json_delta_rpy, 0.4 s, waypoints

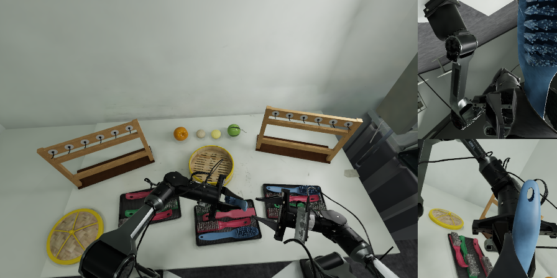R 137 -68 320, 24 96 12, 84 -27 47, 45. L 179 -19 268, -20 -93 -32, 83 -33 45, 22. Camera -71 74 926, 62 -2 -79, -6 -100 -2

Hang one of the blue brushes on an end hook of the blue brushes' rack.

{"right": {"position": {"x": 6.2, "y": 27.7, "z": 1.8}, "rotation": {"roll": 0.4, "pitch": 0.1, "yaw": 1.4}, "grip": 0.46}, "left": {"position": {"x": 0.1, "y": 0.1, "z": 0.1}, "grip": 0.12}}
